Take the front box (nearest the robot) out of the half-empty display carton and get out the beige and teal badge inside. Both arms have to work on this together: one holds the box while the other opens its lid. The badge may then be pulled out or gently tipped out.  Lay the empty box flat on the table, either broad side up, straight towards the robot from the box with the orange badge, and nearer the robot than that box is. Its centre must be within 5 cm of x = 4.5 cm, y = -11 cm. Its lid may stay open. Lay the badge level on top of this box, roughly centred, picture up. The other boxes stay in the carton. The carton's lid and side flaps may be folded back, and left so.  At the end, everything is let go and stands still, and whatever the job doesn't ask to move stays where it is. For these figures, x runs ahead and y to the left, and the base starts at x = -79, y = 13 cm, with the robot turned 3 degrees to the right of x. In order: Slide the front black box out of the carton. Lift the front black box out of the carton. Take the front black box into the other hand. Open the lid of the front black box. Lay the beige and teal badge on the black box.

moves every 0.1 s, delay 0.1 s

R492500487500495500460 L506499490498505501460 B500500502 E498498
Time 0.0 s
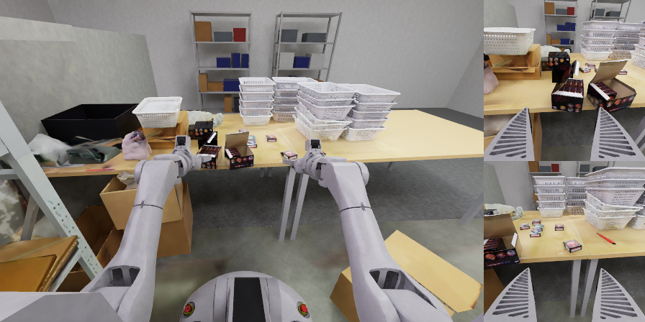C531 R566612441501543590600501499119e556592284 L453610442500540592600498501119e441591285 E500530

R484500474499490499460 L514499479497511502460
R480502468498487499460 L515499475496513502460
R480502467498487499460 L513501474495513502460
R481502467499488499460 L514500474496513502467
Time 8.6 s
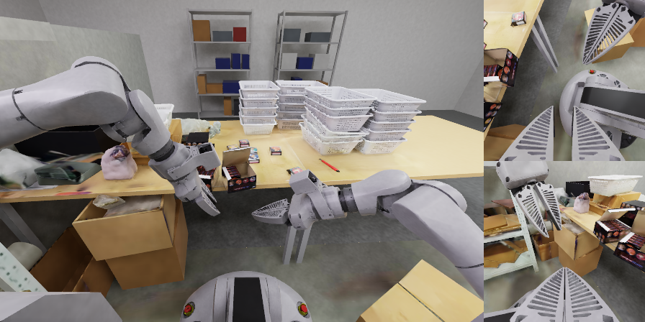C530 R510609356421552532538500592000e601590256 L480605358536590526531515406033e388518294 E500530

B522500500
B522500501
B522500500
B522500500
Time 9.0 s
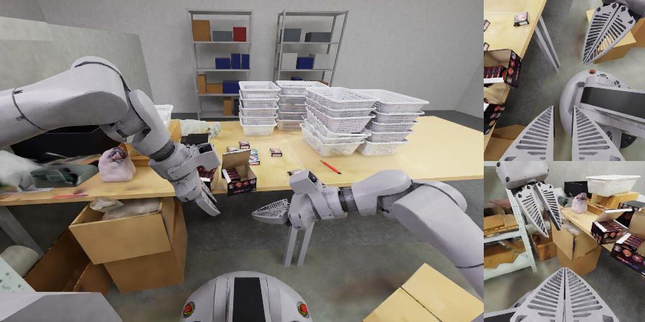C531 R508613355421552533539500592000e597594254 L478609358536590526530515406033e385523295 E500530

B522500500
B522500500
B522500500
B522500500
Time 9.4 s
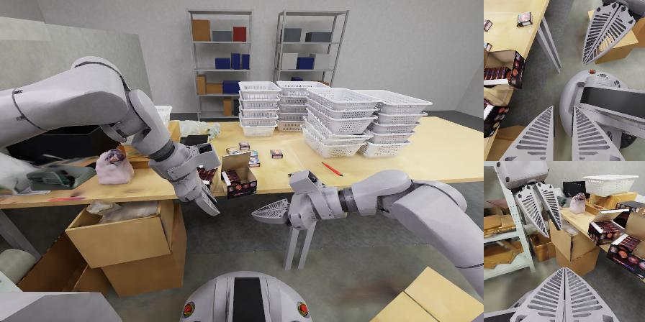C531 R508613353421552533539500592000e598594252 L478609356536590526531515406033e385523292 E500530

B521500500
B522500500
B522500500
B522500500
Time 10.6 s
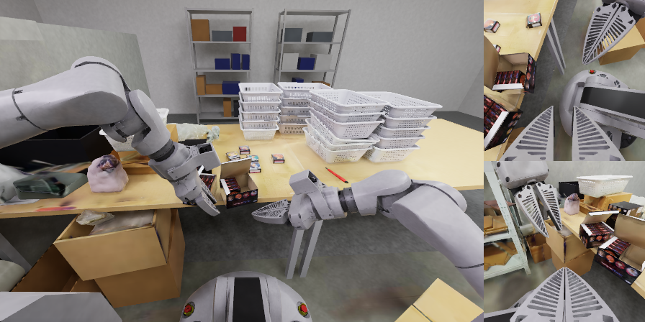C531 R514613356421552532538500593000e604594256 L484609358536590527532515406033e391523294 E500530

B522500501
B522500500
B522500500
B522500500
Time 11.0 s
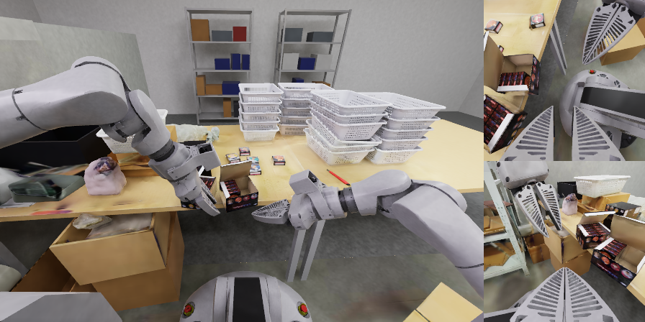C531 R509609354421552533539500592000e598590252 L479604357536590526530515406033e386518293 E500530

B522500500
B522500500
B522500500
B522500500
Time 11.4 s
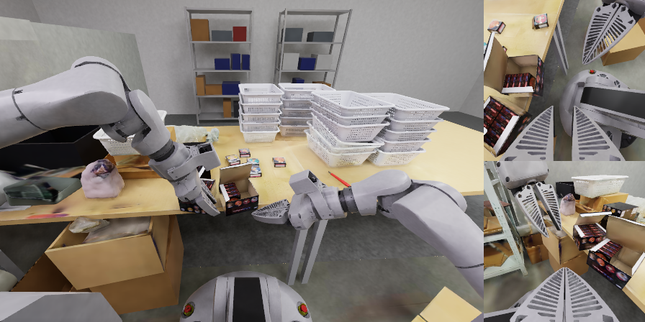C531 R511608361421552532538500593000e602589261 L481604363536590527532515406033e389518298 E500530

B522500500
B522499500
B522499500
B522499500
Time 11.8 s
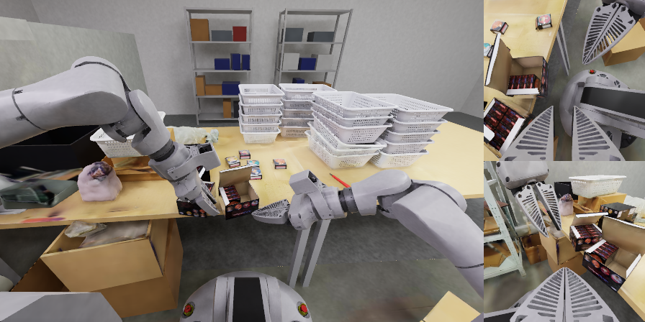C531 R509610356421552533538500592000e599591256 L479606359536590526531515406033e387520295 E500530

B522499500
B522499500
B522499500
B522499500
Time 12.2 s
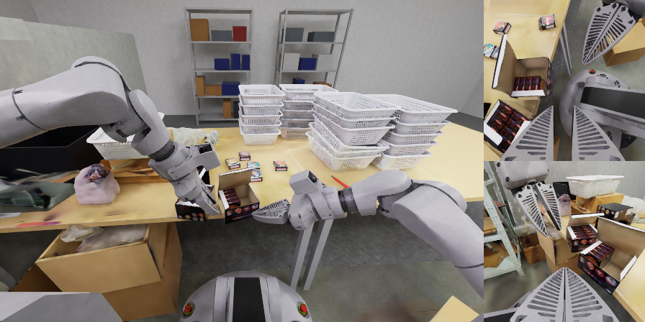C531 R510610355421552532538500593000e601591255 L480606357536590527532515406033e387520292 E500530

B522499500
B522499500
B522499500
B522499501
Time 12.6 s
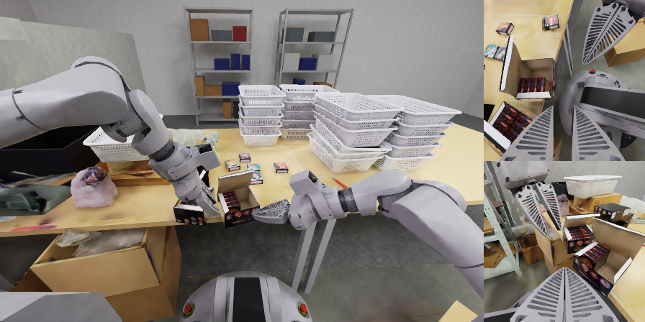C531 R509614354421552532538500593000e599595254 L479610357536590527532515406033e386524292 E500530

B522499500
B522499500
B522499500
B522499500
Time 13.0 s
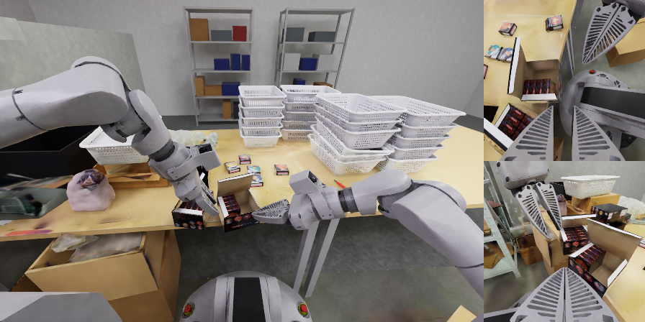C530 R507609355421552532538500593000e597590255 L476605357536590527532515406033e384519293 E500530

B522499500
B522499500
B516499500
B511499500
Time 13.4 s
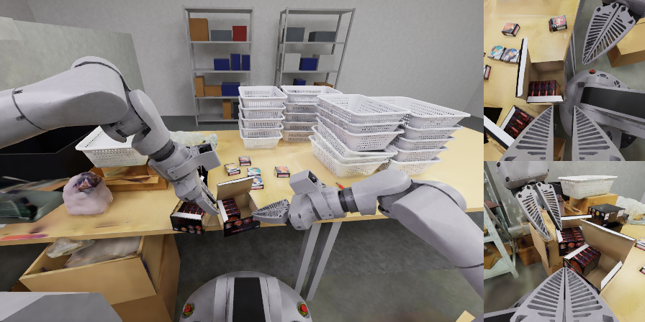C530 R509611351421552533539500592000e599592250 L479607354536590526531515406033e386521290 E500530

B507499500
hold
hold
hold
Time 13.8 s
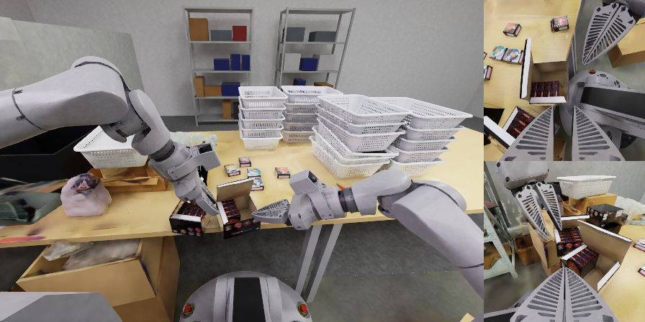C531 R509611353421552532537500593000e599592254 L479607355536590527532515407033e387521290 E500530

hold
R489506509
R478512517
R481509520
R481508522
R477511524
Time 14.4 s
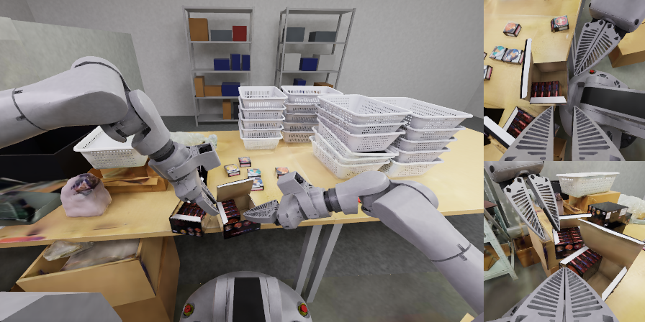C531 R502615357420552531537501593000e596593258 L479607355536590527532515407033e387521290 E500530

R481509521
R483506520
R484508518
R485507516
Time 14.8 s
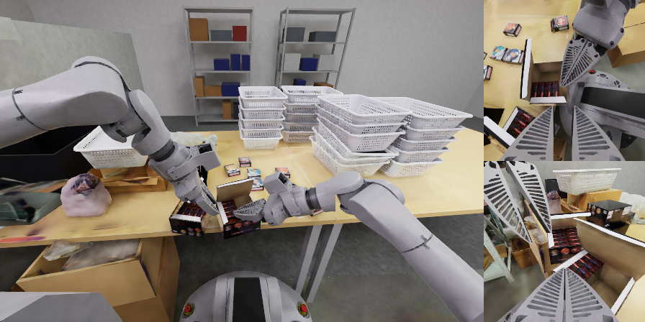C531 R493620364420552531537501593000e590595264 L479607355536590527532515407033e387521290 E500530

R488505514
R490504511
R493505508
R495506506
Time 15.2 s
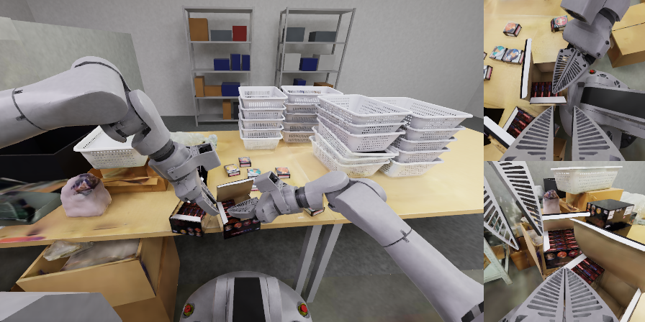C531 R489622368420552531537501593000e587595268 L479607355536590527532515407033e387521290 E500530

R496506505
R496505504
R498503503
R499504503
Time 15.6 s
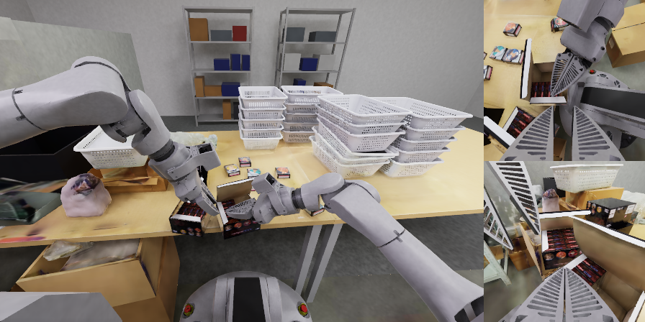C531 R487624369420552531537501593000e585596268 L479607355536590527532515407033e387521290 E500530

R500505502
R500505502
R500506501
R500505501
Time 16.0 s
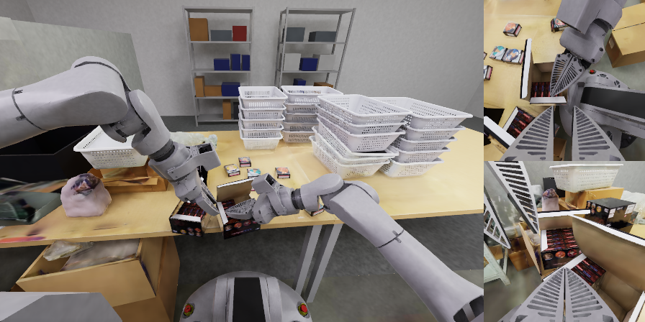C531 R487625369420551532537501593000e585596268 L479607355536590527532515407033e387521290 E500530

R500504500
R500503500
R500503500
R500503500
R500503500
R499502500
hold
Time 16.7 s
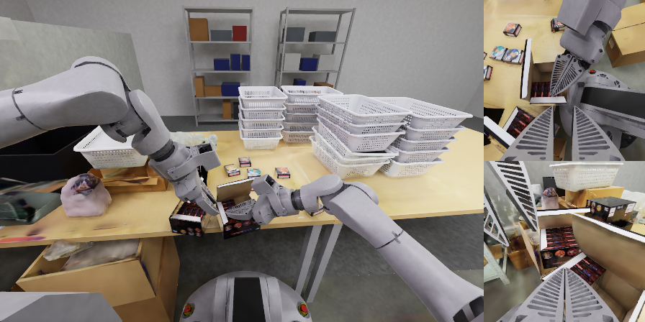C531 R487625369421552532537500593000e585596268 L479607355536590527532515407033e387521290 E500530

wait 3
R502501501
R503501501
R505500502
R507500502
R508500503
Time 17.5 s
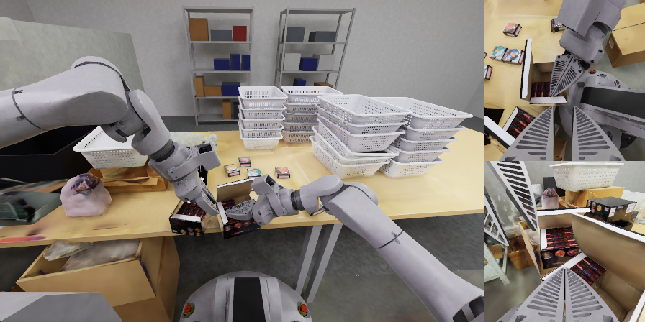C531 R487626369420552532537500593000e585596268 L479607355536590527532515407033e387521290 E500530

R508500503
R508500503
R508500503
R508500502
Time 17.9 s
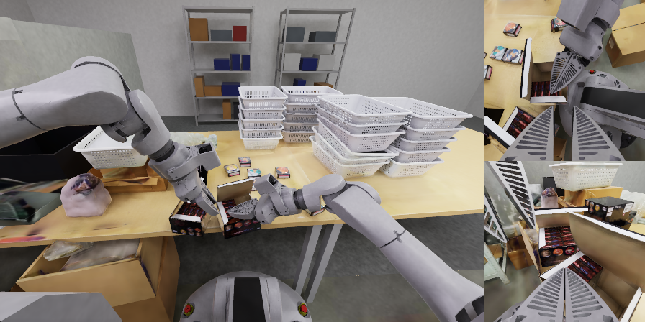C531 R489626370421552532537500593000e586595268 L479607355536590527532515407033e387521290 E500530

R508500502
R506500502
R504500501
R503500500
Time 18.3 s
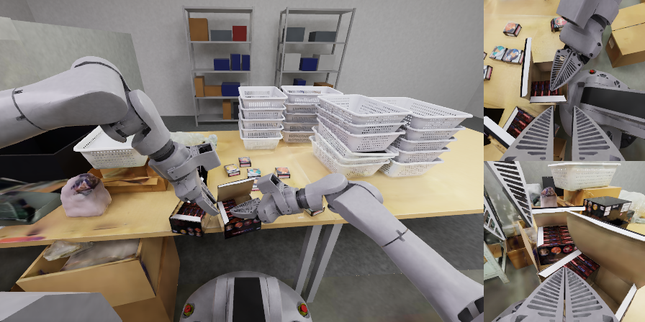C531 R491626371421552532537500593000e587595268 L479607355536590527532515407033e387521290 E500530

R503500500
R502500500
R502500500
R502500500
R502500500
R502500500
R502500500
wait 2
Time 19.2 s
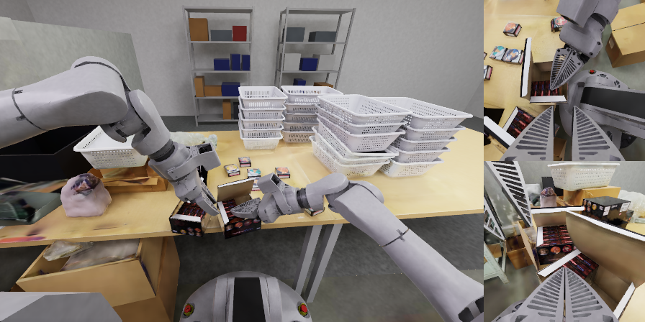C531 R492626371421552532537500593000e587595268 L479607355536590527532515407033e387521290 E500530

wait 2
R501499500
R503499501
R504499501
R504499501
R503499502
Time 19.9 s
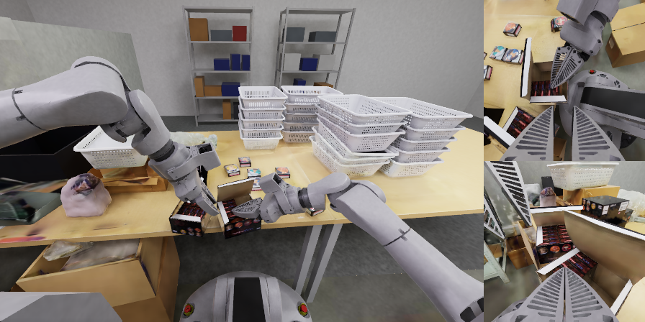C531 R493626371421552532538501593000e588595268 L479607355536590527532515407033e387521290 E500530

R503499502
R504499502
R504499502
R502499502
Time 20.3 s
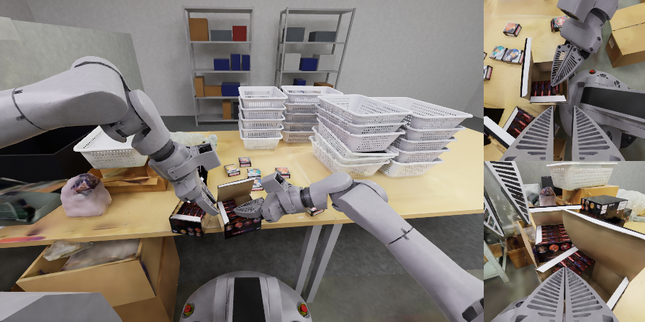C531 R494626372421552532538501593000e588595268 L479607355536590527532515407033e387521290 E500530

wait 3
R500495501
R500490501
R509481495 L509508507
R516471490 L518516514501500500500e513501520
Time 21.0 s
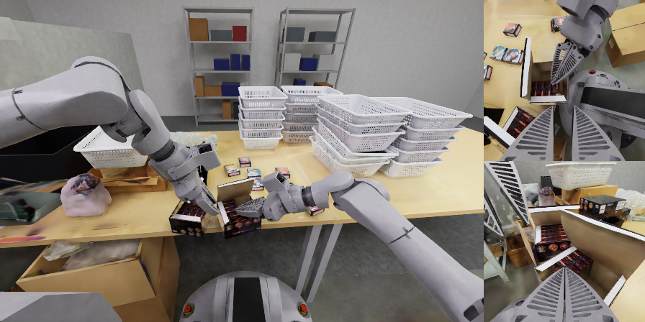C531 R496624372421552532538501593000e589594268 L479607356536590527532515406033e387521291 E500530

R514480489 L516514513e512497518
R519487491500499500540 L517505515
R527488493500500501540 L517509516
R533488494501500501540 L519514514501500500500
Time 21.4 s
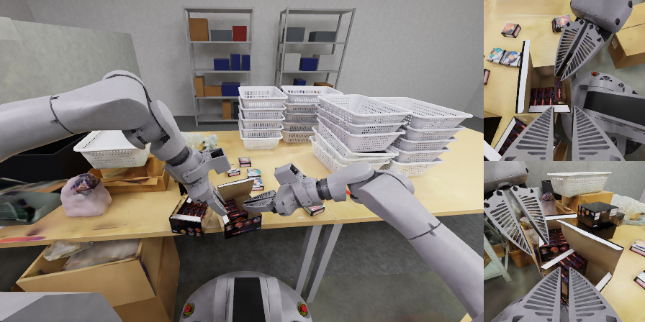C531 R507615370421551533539500592034e595592267 L486614361535589527532516407033e392521299 E500530

R518494493500500500540 L512509509e510494512
R518494494500500500540 L512510508e511490512
R526489494500500501524 L515505518
R530489495501500501509 L518508517
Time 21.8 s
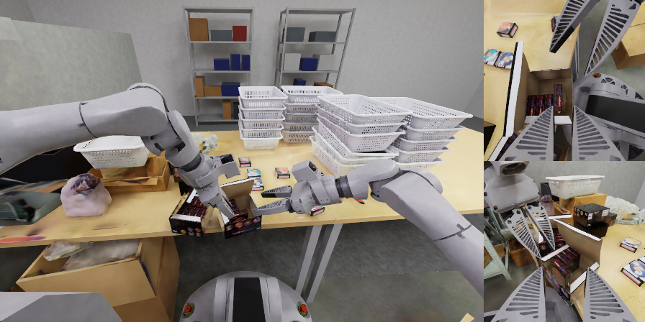C531 R515612368421551533539501592079e600590264 L491618364535590528532516407033e396522304 E500530

R519495495 L512508510501500500500
R515496495 L510508508e510493509
R515494496500500501500e514491493 L509508508501500501500e511490509
R515495497e515490493 L510500511
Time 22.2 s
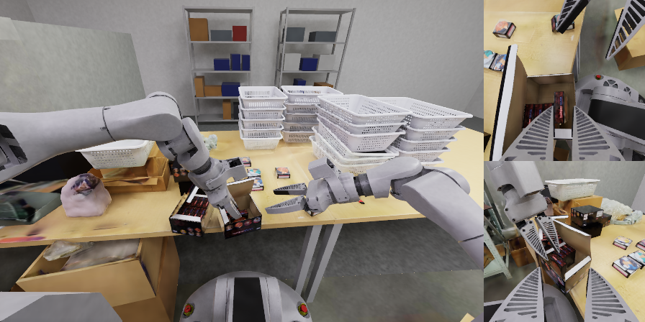C531 R524608367420550534539501592083e604588261 L495623368534590528532517407033e401522308 E500530

R514497499 L509501508
R510497499 L506504504
R507497498 L505504504e505492504
R506497498501500501500 L504504504e505490503
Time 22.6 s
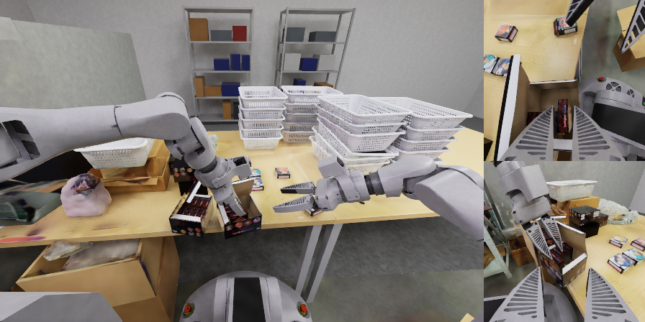C531 R530607367420550534540501592083e608585259 L498625370534590528532517407033e405520311 E500530

R505497498e509494494 L505498507
R504498497e510492495 L504499505
R506499499 L503502502
R505498500 L503502502
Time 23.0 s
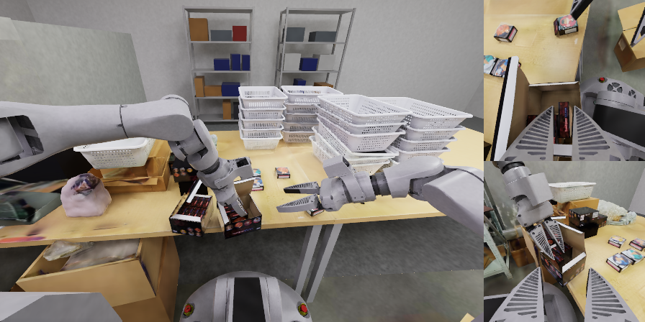C531 R532606366420549534540501592083e610583258 L500625372534589529532518407033e406519312 E500530

R501498500 L502501502e502492501
R499499499 Le501492501
R498499499 L501496504
R498499499 L501498502
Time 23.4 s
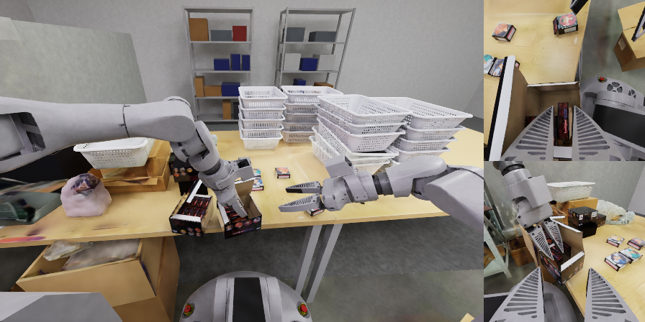C531 R533606366420549535540500592083e611583258 L500626372534589529532518407033e407517313 E500530

R498498499
R498498499
R499499499
R499499499
R498498499
R498498499
R498498499
R498498499
R498498499
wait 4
L501502500
L503504501501499500500
L504508502
L504511501
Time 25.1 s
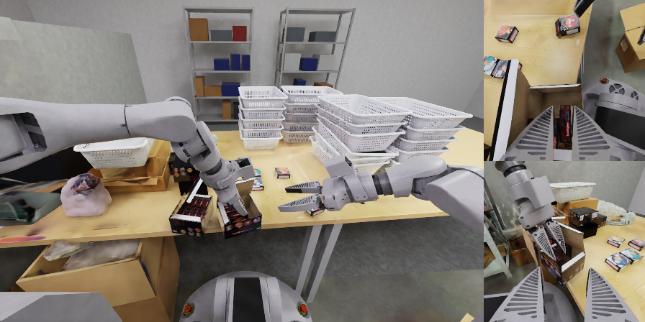C531 R533606366420549535540500592083e611583257 L501626373534589530533519407033e408518313 E500530

L503511502
L501507502e504495502
L500506501e504494502
L502502504
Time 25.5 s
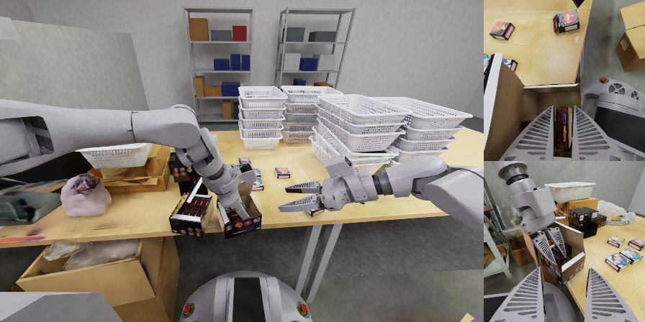C531 R533606366420549535540500592083e611583257 L502630373534589530533518407033e409519314 E500530

L502505503
L502507502
L501507502
L500505501500500500495
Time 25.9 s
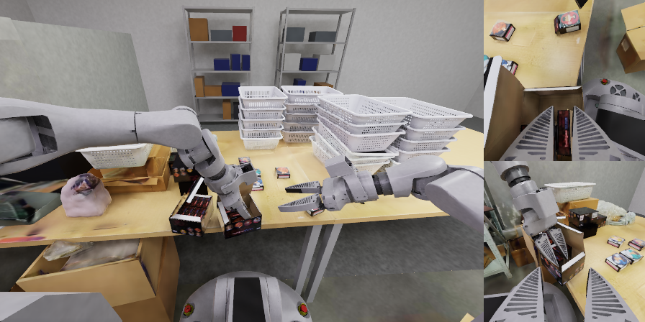C531 R533606366420549535540500592083e611583257 L503631374535589530533518407033e411518315 E500530

L499503500500500500495
L498502500500500500492
L498502500500500501492
L498502500500501501492
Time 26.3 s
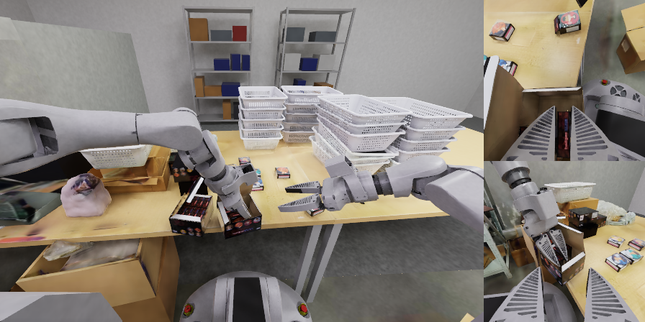C531 R533606366420549535540500592083e611583257 L504631374535589530533518407024e411519315 E500530

L498502500500501501492
L498502500500500501495
L498502500500500500495
L497502500500500500506
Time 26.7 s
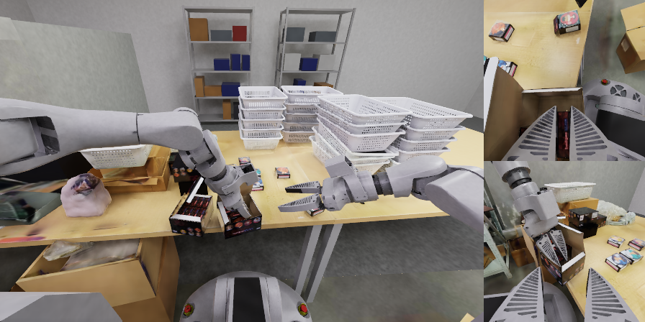C531 R533606366420549535540500592083e611583257 L504631375535589530533518407022e411519315 E500530

L497502500
L498502499
L498502499
L498502499
L498502499
L498502499
L498502499
L498501499
L498501499
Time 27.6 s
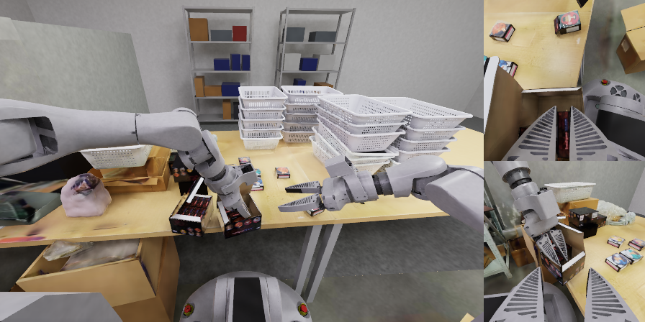C531 R533606366420549535540500592083e611583257 L504631375535589530533518407022e411518315 E500530

L499501499
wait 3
L501499500
L503497500
L504485498
L505472497
L507464498
Re506494499 L507465498
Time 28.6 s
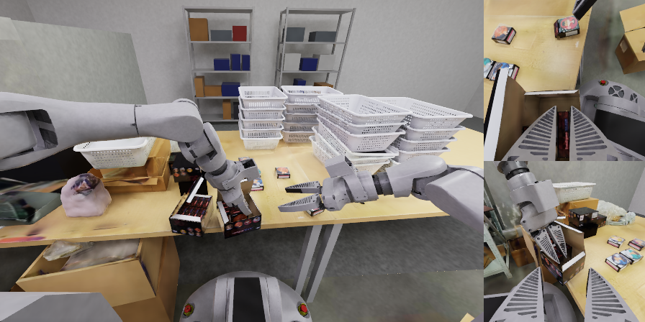C531 R533606366420549535540500592083e611583257 L504625373534589529533518407022e411516315 E500530

Re507494499 L507466497
R501504500 L507468497e504474499
R501504500 L507473497506515499500e492474491
R501503500 L509472500513529498500
